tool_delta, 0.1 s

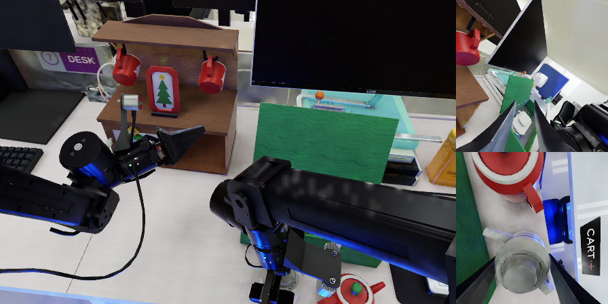R 94 557 220, 26 96 -9, -30 0 -95, 72. L -56 380 411, 89 -20 40, 20 -61 -77, 31. Camera 607, 0 72 69, 100 0 0

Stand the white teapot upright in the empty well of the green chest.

R510500470500500500490 L500500500500500500501
